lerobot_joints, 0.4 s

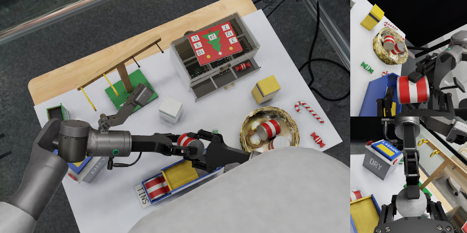R joints -30 52 -41 -110 -15 -14 -18, 241 -68 210, 68 68 -26, 70 -52 49, 48. L joints -37 36 73 -85 -66 41 -46, 251 -59 212, -35 -85 -40, -62 -11 78, 71. Camera 123 31 1012, 24 -12 -96, -44 -90 0
{"right_j1.pos": -29.7, "right_j2.pos": 51.7, "right_j3.pos": -41.1, "right_j4.pos": -110.1, "right_j5.pos": -14.7, "right_j6.pos": -13.8, "right_j7.pos": -17.8, "right_grip.pos": 66, "left_j1.pos": -37.5, "left_j2.pos": 35.5, "left_j3.pos": 73.1, "left_j4.pos": -85.2, "left_j5.pos": -65.6, "left_j6.pos": 41.0, "left_j7.pos": -45.5, "left_grip.pos": 98}

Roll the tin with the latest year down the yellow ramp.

{"right_j1.pos": -29.7, "right_j2.pos": 51.7, "right_j3.pos": -41.1, "right_j4.pos": -110.1, "right_j5.pos": -14.7, "right_j6.pos": -13.8, "right_j7.pos": -17.8, "right_grip.pos": 4, "left_j1.pos": -37.1, "left_j2.pos": 35.2, "left_j3.pos": 73.2, "left_j4.pos": -85.3, "left_j5.pos": -65.7, "left_j6.pos": 41.0, "left_j7.pos": -44.9, "left_grip.pos": 93}
